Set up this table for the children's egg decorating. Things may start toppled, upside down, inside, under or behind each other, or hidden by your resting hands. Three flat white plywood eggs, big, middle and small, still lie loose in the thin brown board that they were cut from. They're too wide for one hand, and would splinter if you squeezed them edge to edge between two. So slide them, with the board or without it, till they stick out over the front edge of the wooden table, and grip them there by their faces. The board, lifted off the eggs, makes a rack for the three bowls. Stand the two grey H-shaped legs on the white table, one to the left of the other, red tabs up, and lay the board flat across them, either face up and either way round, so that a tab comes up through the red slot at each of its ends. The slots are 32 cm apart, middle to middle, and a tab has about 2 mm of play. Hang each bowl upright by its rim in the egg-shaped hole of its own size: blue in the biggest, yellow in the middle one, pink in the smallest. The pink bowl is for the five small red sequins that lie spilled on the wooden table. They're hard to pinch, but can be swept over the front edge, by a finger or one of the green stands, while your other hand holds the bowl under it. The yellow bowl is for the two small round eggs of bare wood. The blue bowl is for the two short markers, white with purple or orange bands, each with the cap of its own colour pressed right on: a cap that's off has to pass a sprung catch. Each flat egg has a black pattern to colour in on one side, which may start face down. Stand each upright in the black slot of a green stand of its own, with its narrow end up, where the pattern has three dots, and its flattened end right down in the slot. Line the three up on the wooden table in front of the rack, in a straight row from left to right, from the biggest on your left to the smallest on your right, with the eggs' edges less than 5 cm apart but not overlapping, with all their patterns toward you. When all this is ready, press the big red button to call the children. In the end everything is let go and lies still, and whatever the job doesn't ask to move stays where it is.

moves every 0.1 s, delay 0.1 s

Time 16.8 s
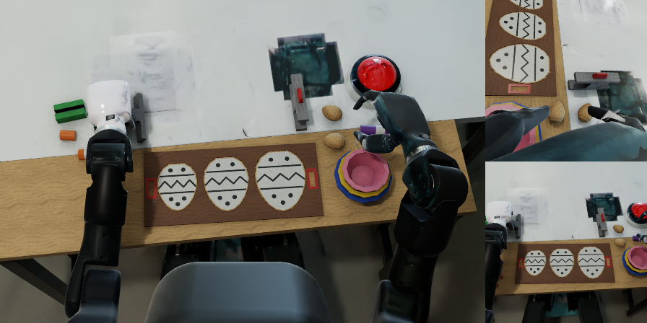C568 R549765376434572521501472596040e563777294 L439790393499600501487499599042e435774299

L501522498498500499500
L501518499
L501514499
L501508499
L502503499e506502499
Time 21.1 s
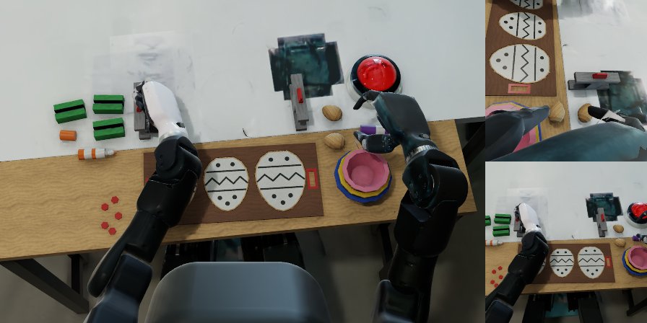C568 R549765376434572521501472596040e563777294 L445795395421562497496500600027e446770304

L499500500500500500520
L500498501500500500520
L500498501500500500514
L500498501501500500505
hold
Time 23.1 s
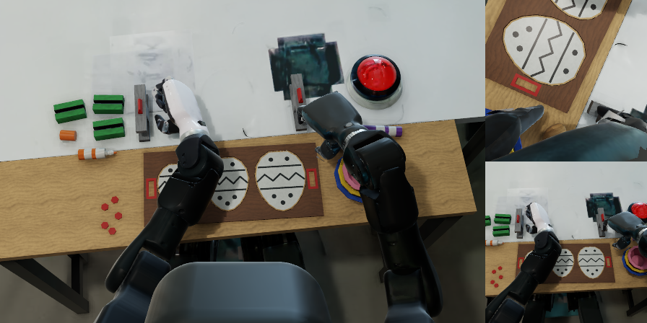C568 R529785376483598493443496582055e569770301 L456788395422562496495500600054e453768305

R502525506498484476500e519470523 L503484483494498478500
R508518506499489482500 L498493474493497471500
R507511504499493488500 L495501468492497467500
R502504502500497495500 L492509464494500466500
Re511486507 L491515463496502466500
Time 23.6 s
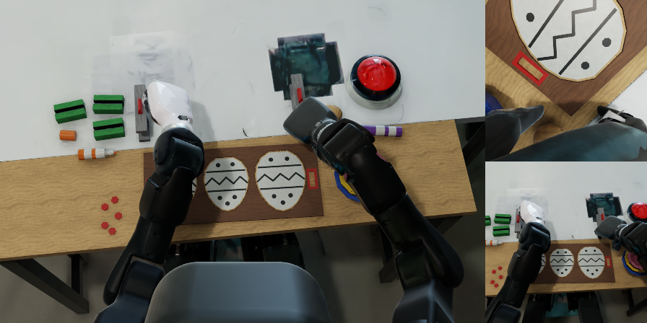C568 R530795377511599489432516571056e573761308 L459783383464592487500514599055e450773300

R500499502e514484507 L489524465497502472500
R505497503 L489528469498503478500e475524467
R503496503 L493525478498503486500e475517475
R500498501 L489520485498501494500
Re505492504 L495511492499500497500
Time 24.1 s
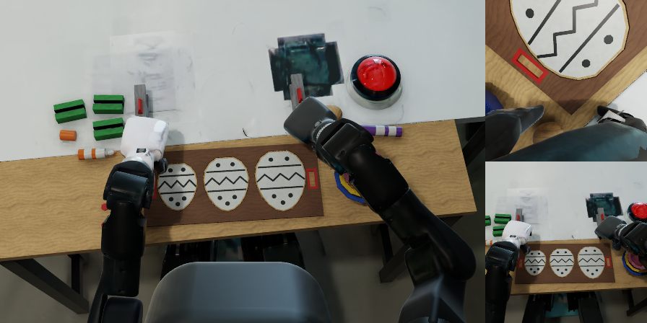C568 R530795377512599489432516571056e576758309 L456792371497599485510516598055e443782289

Re505492504 L498505497
R502497502 L500502499
R501497502
hold
hold
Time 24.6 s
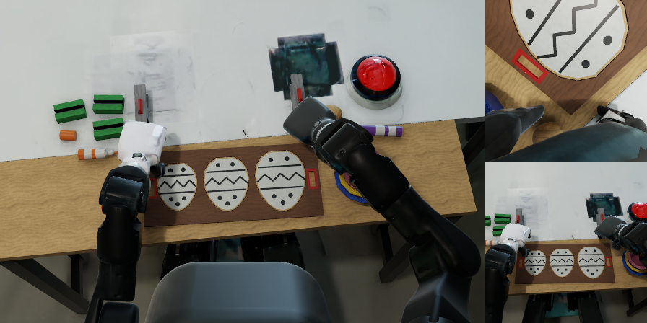C568 R530794377511599489432516571056e578757310 L456793370498599485510515598055e442783287

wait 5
R500507499 L501506499
R499514497 L503513497
R500517496 L502516496
R502517496498500499500e503501498 L501516497e492503494
R501514498e503499500 L500513498e490501496
R502510499 L498511499
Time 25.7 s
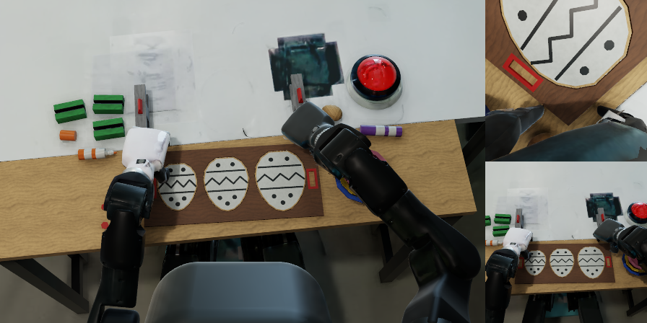C568 R529799377511599489431515571056e578757309 L457799369499599485510515598055e441784284

R502507500 L498506499
R502506498 L500503499
R505505495 L500502495
R507505492 L500502491
R506505489 L500502488
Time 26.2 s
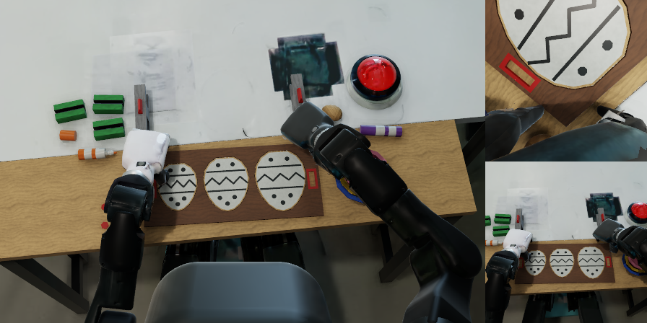C568 R529799377510599490431514571056e579757309 L457799368499599486510514598056e440785283

R505505487 L500503487
R504505487 L501503487
R504505486 L501503487
R504505486 L501503487
R503505486 L501503486
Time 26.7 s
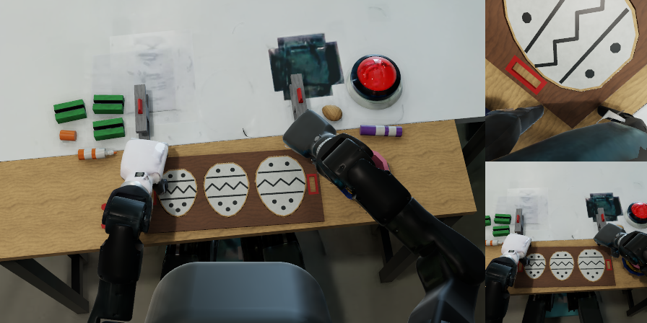C568 R530799372510599490431514571056e581759307 L456799363499599486510514598056e439787279

R503505486e509500495 L501504486e495504490
R503505485e510499496 L500504485e494504490
R504505485 L501505485
R504505485 L500505485
R503505485 L500505485
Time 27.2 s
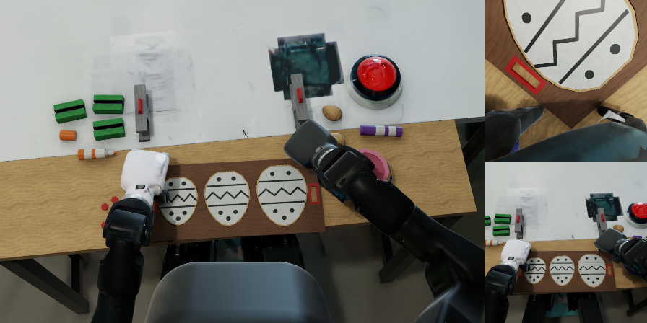C568 R530799367510599490431514571056e585759304 L457799357499599487510513599056e439789274

R503506485 L500505484
R503506485 L501505484
R503506485e508499496 L500505485
R503505485e508499496 L500505485
R503505485 L500505486
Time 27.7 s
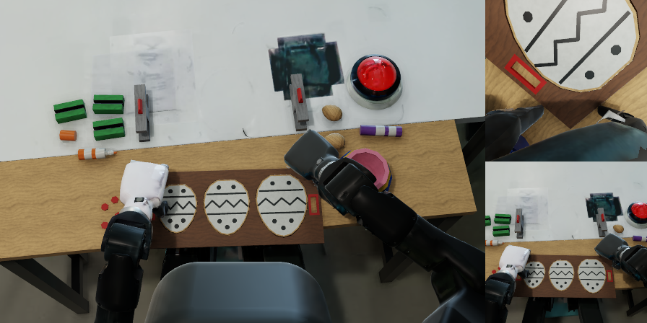C568 R530799361510599491431514571056e587760302 L457799352499599487510513599056e438790269

R503505486 L500505486
R503505486 L500505486
R503505487 L501505486
R503506487 L501505487
R503506490 L501505491
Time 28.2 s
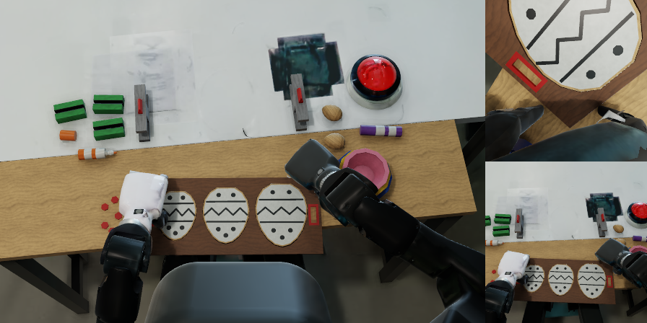C568 R530799357510599490431514571056e589760301 L457799346499599487510513599056e438791265

R502506493 L500505495
R502500500 L499499501
R501494505 L497494505
R500486507 L498486508
R499480509 L499481510
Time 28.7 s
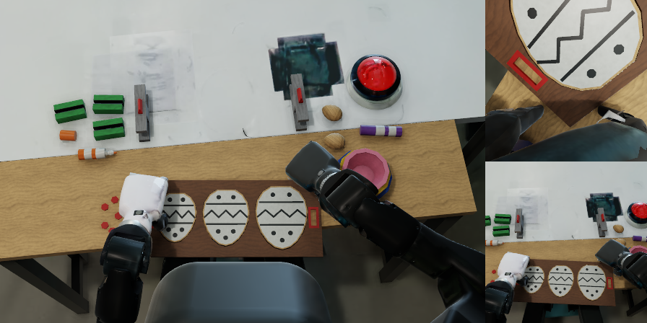C568 R531798356511599488432517571056e589759301 L457798346499599483510517598056e438791267

R499477508502500500500 L500477509
R500478506 L500477507
R500487503e503489507 L500485505
R500494502e503492504 L500493503
R501498501 L499498501
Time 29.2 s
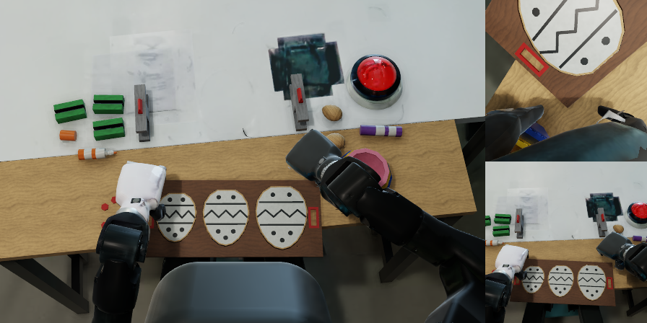C568 R530791359511599489432516571056e589755305 L457791349498599484510516598056e438789272

hold
hold
hold
hold
R498500491503499503478 L502502506
R497500481505499507478 L503505512
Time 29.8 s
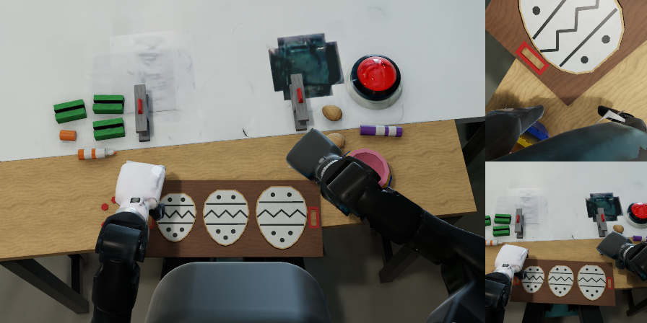C568 R529790358510599491431513571048e591757301 L457791349498599484510516598056e438789273

R493501459512498515492 L504511513
R489501442517497522500 L504515512
R483508427518494526500 L502518506
R480514424519494528500e506558377 L501517500
R478522428518496529500e492550368 L500514498
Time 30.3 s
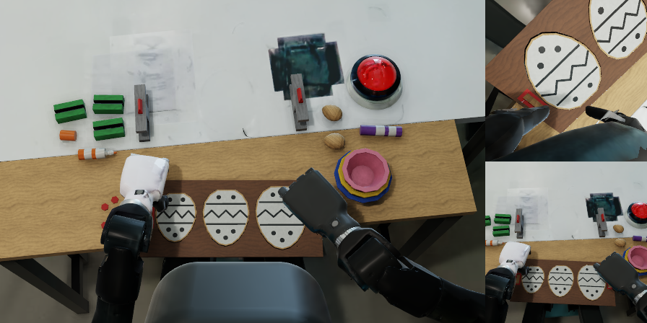C568 R520785337473592527429462559037e597770274 L457796354498599486511514598056e439789273

R474525432519497532500 L500513497
R469533438518497532500 L500508498
R466542447515497529500e457522428 L500504499
R465541474512498523500e448523469 L500502496
R464538495509498520500 L499501493
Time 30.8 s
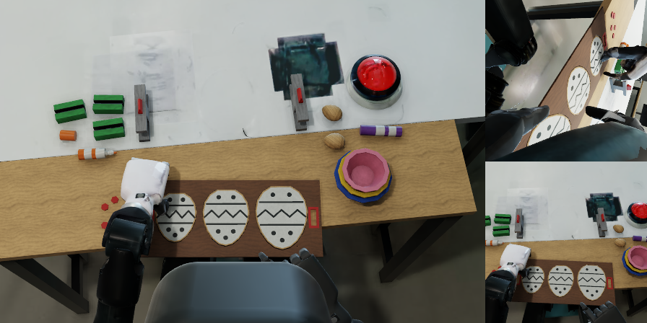C568 R505794315431549552460413528037e586785238 L457799354498599485510515598056e438790271

R472526507507499513500 L497501490499501501500
R479517510504499506500 L497502489
R488506506502499503500 L498502489
R494502502 L499503488
R497500500 L499503487
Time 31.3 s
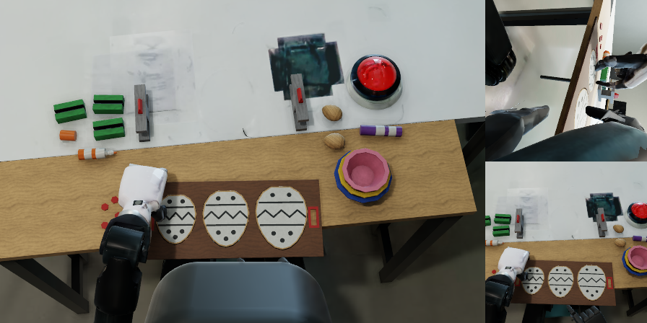C568 R498802317425536556470407521037e572790240 L456798350498599485510515598056e438791268

L499504487
L499504488
L499504489
L500503493
L500503496
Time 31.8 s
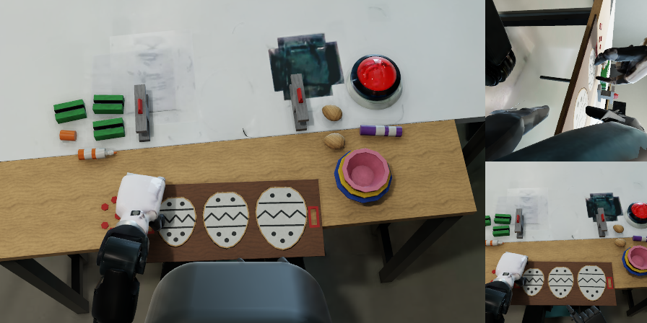C568 R497802317425536555471407521037e572790240 L456798346498599485510515598056e437791265

L500503497
L501503498
L501503498
L501503498
L501503498
L501503498
L501503498
L500502498
L500502498
L500502499
L500502499
L500502499
L500502499
L500502499
L500496503
L500490508500500499500
L500490515496500500500
L499492520492499500500
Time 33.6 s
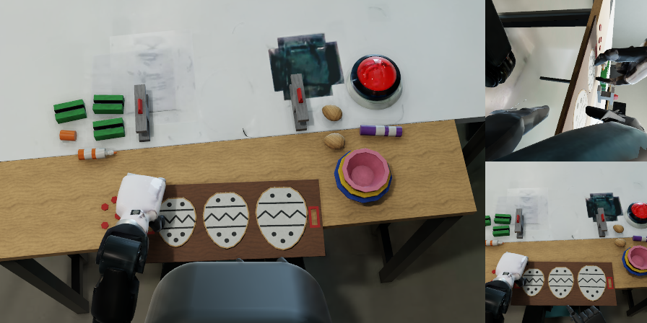C568 R497802317425536555471407521037e572791240 L456798346498598480511520597056e437791267

L500495519494499500500
L500498515
L500504507500500500500
L499509502
L499508500
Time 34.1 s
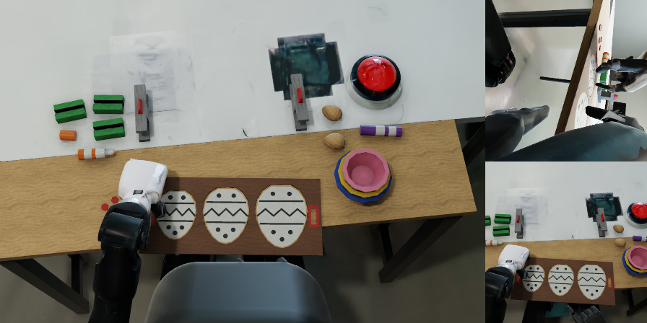C568 R497802317425536555471407521037e572791240 L457798352498597477512523597056e438788274

L498507498
L499506493
L499506489497499501500
L499506485497499501500
L499506485497499500500
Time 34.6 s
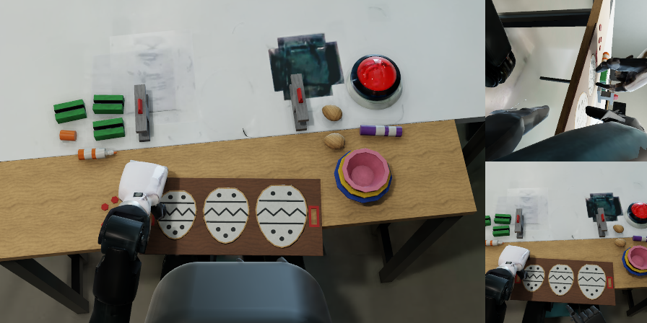C568 R497802317425536555471407521037e572791240 L456798350497597477511523597056e437789273

L499506485
L499506485e494503489
L499506490e494502493
L499506494
L499506496
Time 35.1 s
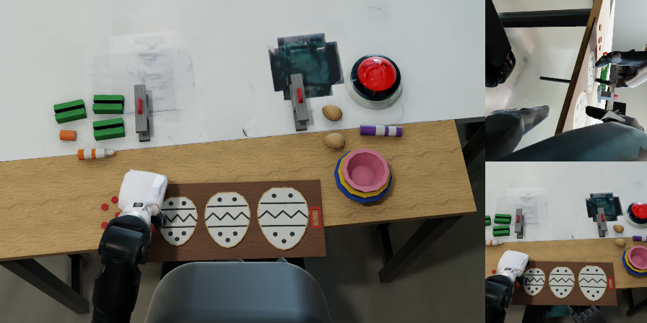C568 R497802317425536555471407521037e571791240 L457798346497597477511523597057e436790270

L499506496
L499506496
L499506496
L499506496
L499505496
L499506496
L499506496
L499506496
L499506496
L499506496
L499506496
L499506496
R496502504499506500500 L498498498
R491504509499511499500 L496490499498499500500
R485503511499513500500 L492480503500499500492
R483503513499513501500 L488471509502499500492
R485501512499508501500e465504493 L474468528506497500500
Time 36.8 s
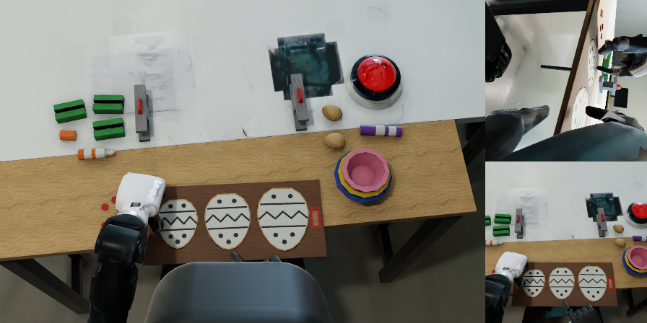C568 R493802322434536566474407525037e563792239 L454795344497595470510530595053e433788274

R487499511e474502498 L463468544509495500500
R495500508 L451473555509493500500e464476534
R499501503 L447476561510493500500e463472535
R500501501500500499465 L442480563509492502500
R501501500500500499465e494500495 L444483563509492501500
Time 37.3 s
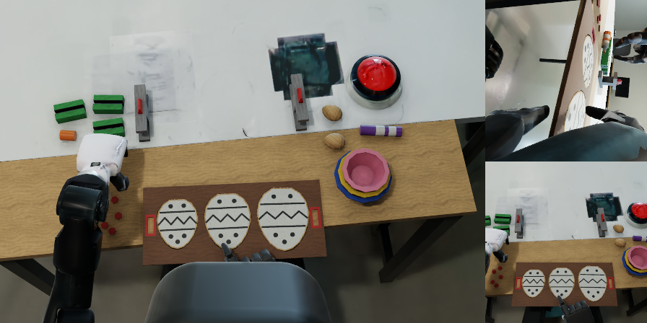C568 R490802324436536568476407526006e555793238 L433789368500598479501521598052e422779287

Re493500494 L448488562509492500500
L449491560508492500500
R501502500 L458496551507494500500
L465496544507495501500
L478496531505497501500
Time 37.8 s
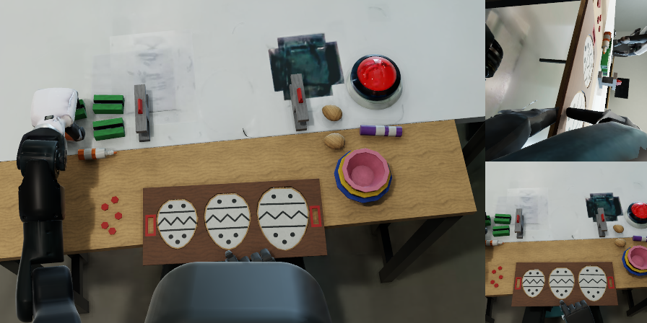C568 R490802325435536567475407526004e554793237 L411793392502599487490513599052e416766300

L488494521504498500500
L496490514504499500500
L499488509504500501500
L500487507504500501500
L500488507504500501500
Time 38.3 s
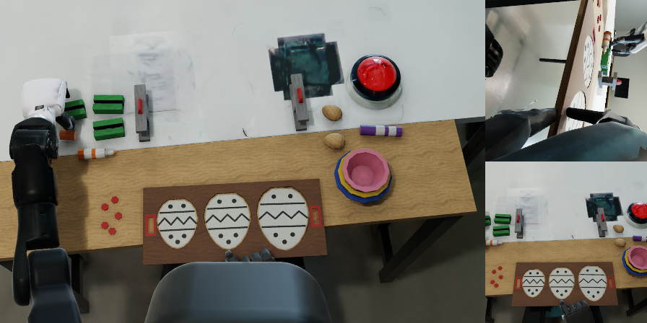C568 R490802325436536568475407526004e553793237 L407794396502599488488513598052e415761305

L500489506504500500500
L500489506504500500500
L500489506503500501500
L501488507504501501500
L500489506504500500500
L500489506503500500500
L500489506503500500500
L501489506504500501500
L501488507504500501500
L501489506503500500500e496496502
L500489506503500500500
L499489506504500501500
L500489507504500501500
L501489507504500500500
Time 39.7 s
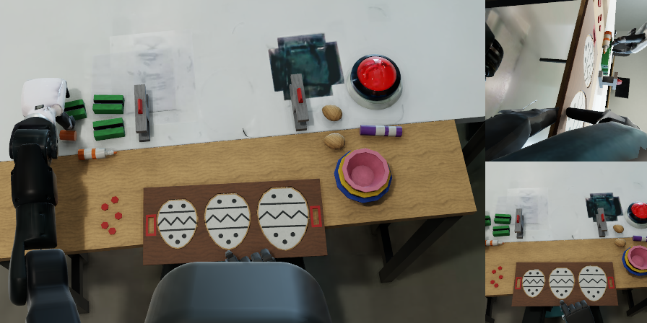C568 R490802325436536568475407526004e554793237 L408794396502599488489512599052e414761305

L501489506504500500500
L501489506504500500500
L501489506503500500500
L501488507503500500500
R501499497500498500500 L500489506504500500500
R501499495500495500500 L501489506504500500500
R501498494501494501500 L501489506504500500500
R502498495501495501500 L501488507504500500500
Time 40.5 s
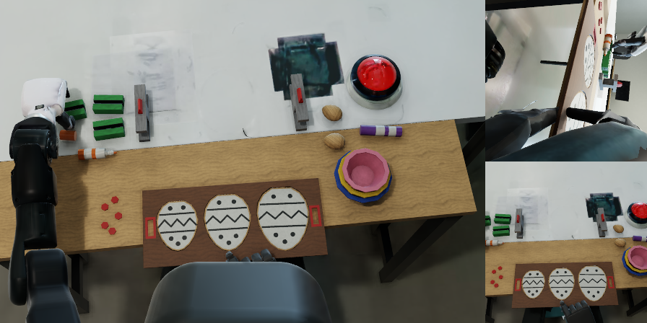C568 R490802323433536565474407525004e555793237 L407794396502599488489512599052e414761305

R501498496501497501500 L501488507504500500500
R499497498 L501489507504500500500
R498497498 L501489506504500500500
R498497498 L501489506503500500500
R498497498 L501489506503500500500
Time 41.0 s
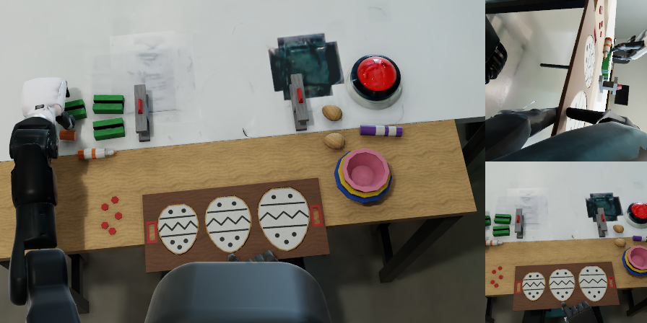C568 R491802323432536564473407524004e557793237 L407794396502599488489513599052e414761305

R498497499 L501489506503500500500
R498497499 L501489506504500500500
R499498499 L501489506504500500500
R498498499 L501490506503500500500
R498498499 L501489507503500500500
R498498499 L501489506504500500500
R498498499 L501488506504500500500
R498498499 L501489506504500500500
R498498499 L501489507504500500500
R498498499 L501489506503500500500
R499494498 L501489506503500500500
R499491496499499500500 L501489506504500500500
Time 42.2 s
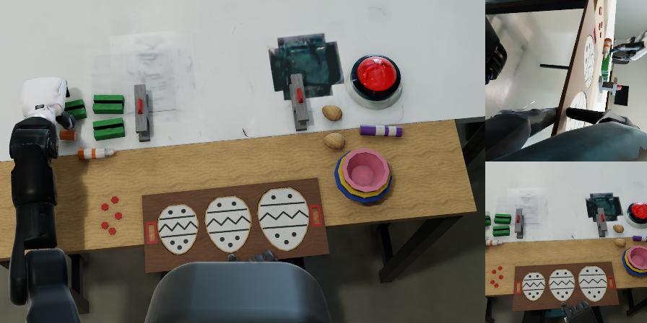C568 R491802323432536564473407524004e557793237 L408794396502599488489512599052e414761305

R500484497 L501489506504500500500
R500478498 L500490506503500500500
R501467505 L501489507503500500500
R501458510 L501488507504500500500
R498448525500501502500 L501489506504500500500
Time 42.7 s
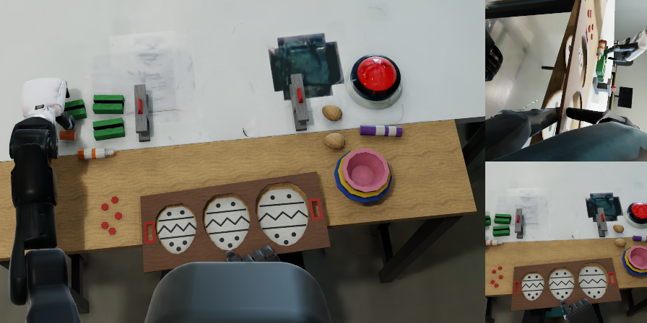C568 R490792324432539562472408527004e558793238 L407794396502599487489513599052e414761305

R495441538498501502500 L501489506504500500500
R494443554498502503500 L501489506504500500500
R491448562498502503500 L501488507504500500500
R489460569497502503500 L501488507504500500500
R488465572497501503500 L501489507504500500500
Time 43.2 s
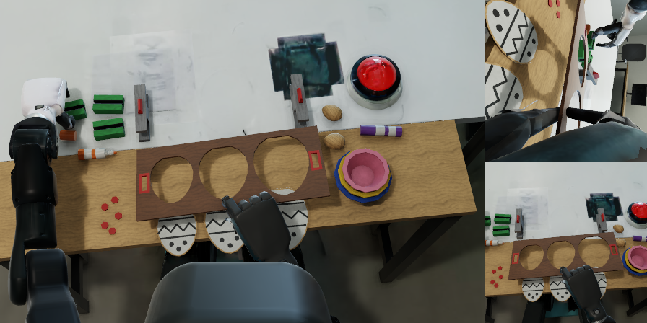C568 R488774348433545559474412539004e554792256 L407794396502599488489512599052e414761305

R487476571496501502500e485482572 L501489506504500500500
R486481569496501501500e487477569 L501489506504500500500
R489488559497501501500 L501489506503500500500
R492491550499501501500 L501489506503500500500
R494495533500501501500 L501489506503500500500
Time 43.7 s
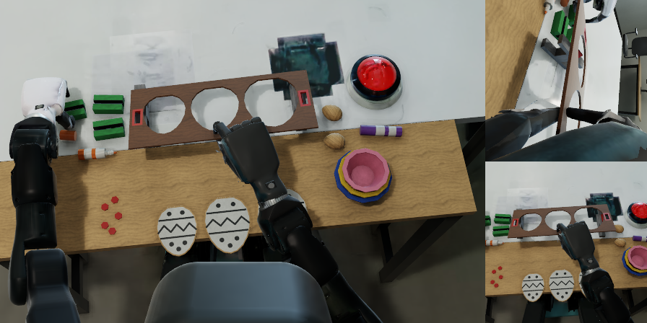C568 R484772378433550555476416548003e548785282 L407794396502599488489512599052e414761305

R495497520499500501500 L501489506503500500500
R497495509 L501490506504500500500
R499493504 L501489506504500500500
R499493501 L501489506504500500500
R499494501 L501489506503500500500
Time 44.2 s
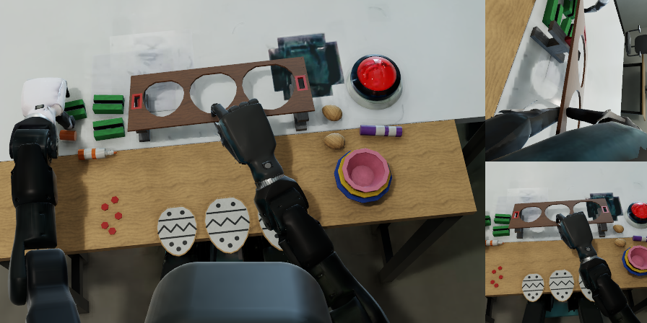C568 R483773383434552554476417550003e546782288 L407794396502599488489512599052e414761305

R500495501 L501489507503500500500
R500495501 L501489507504500500500
R500494500 L501489506504500500500
R500494500 L501489506504500500500
R500494501 L501489506504500500500
R500495501 L501489507504500500500
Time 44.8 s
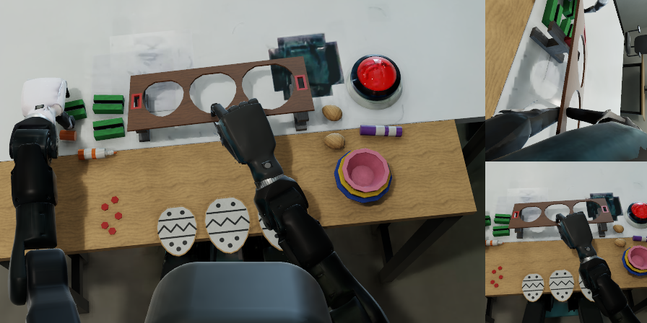C568 R483773383433552554476417550003e546782288 L407794396502599488489512599052e414761305

R500495501 L501489507504500500500
R500495500 L501489506503500500500
R500495500 L501489506503500500500
R500495500 L501489506504500500500
R500496500 L501489506504500500500
R500496500 L501489506503500500500
R500496501 L501489506503500500500
R500496500 L501489506503500500500
R500496500 L501490506504500500500
R500497500 L501490506504500500500
R500497500 L501489506504500500500
R500496500 L501489506503500500500
R500497500 L501489506503500500500
R500497500 L501489506504500500500
R501504502499502504500 L501489506504500500500
R501512504496504506500 L501489506503500500500
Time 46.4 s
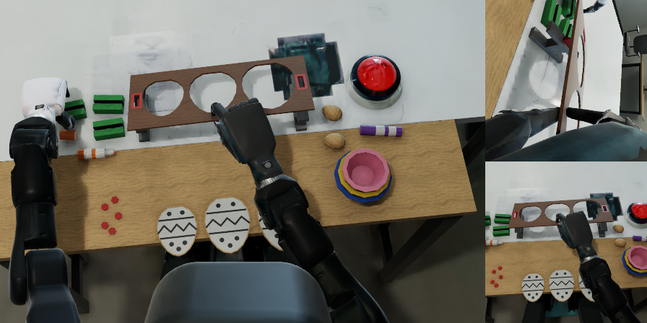C568 R483772383433550555478416549003e546782288 L408794396502599488489512599052e414761305

R500516502496502505500 L501489506503500500500
R499516500498501503500 L501489506504500500500
R500513499 L501489506504500500500
R499511498 L501490506503500500500
R498510498500499499500e505500502 L501490506503500500500
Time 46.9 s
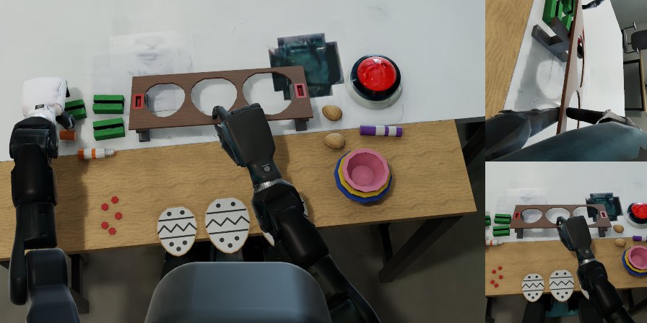C568 R483779384432548555483416552003e544783287 L408794396502599488489512599052e414761305

R499512498e506499502 L501489507504500500500
R499513498 L501489506504500500500
R501514498 L501489506504500500500
R501517498 L501489506503500500500
R501520498 L501489506503500500500
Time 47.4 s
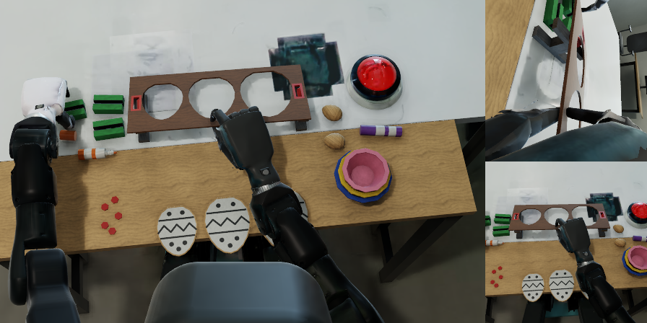C568 R482780384431546555483415550003e544782288 L408794396502599488489512599052e414761305

R501521498497501499500 L501489506504500500500
R501522498497501498500 L500490506504500500500
R502520498496500498500e504500500 L500490506503500500500
R502518498495500498500e505500500 L501489506503500500500
R501518498496500497536 L501489506504500500500
